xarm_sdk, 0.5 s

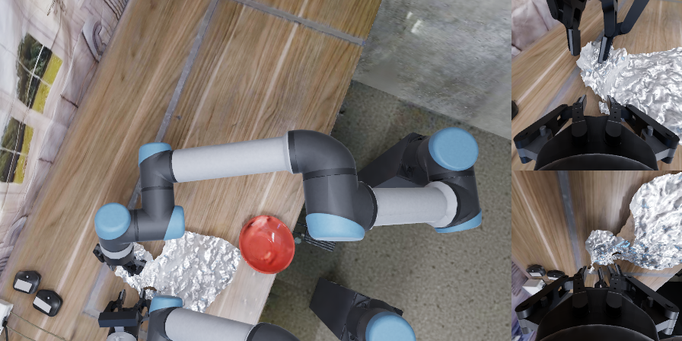R 691 339 128, -1 42 -91, -100 -3 0, 41. L 650 403 66, 26 -59 -76, -92 -40 0, 43. Camera 383 168 1511, 5 -14 -99, -93 -36 0
right.set_servo_cartesian([691.1, 338.9, 128.4, 179.9, 24.9, -88.3])
right.set_gripper_position(415)
left.set_servo_cartesian([650.0, 403.2, 65.7, -179.6, -40.4, -66.9])
left.set_gripper_position(428)

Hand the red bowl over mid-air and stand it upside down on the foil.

right.set_servo_cartesian([691.8, 312.8, 218.6, 180.1, 25.0, -88.2])
right.set_gripper_position(422)
left.set_servo_cartesian([634.3, 439.1, 147.5, -178.7, -40.4, -67.5])
left.set_gripper_position(421)
